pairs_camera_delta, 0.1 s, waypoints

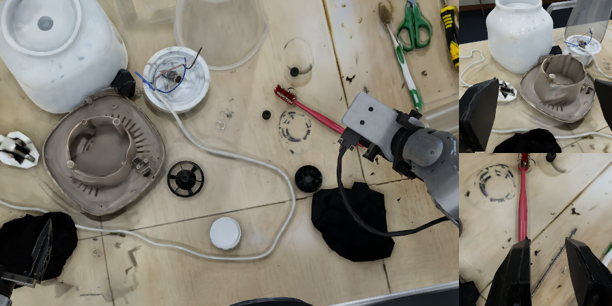R 191 -45 913, -36 -31 88, 52 -85 -9, 27. L -266 84 792, 22 -87 45, 98 20 -9, 80. Camera 964, 0 -20 -98

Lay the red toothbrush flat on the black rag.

R: position x=-6 y=+2 z=+9 rotation rx=-4.2 ry=+0.0 rz=+0.3 grip=+1 | L: position x=+0 y=+0 z=+0
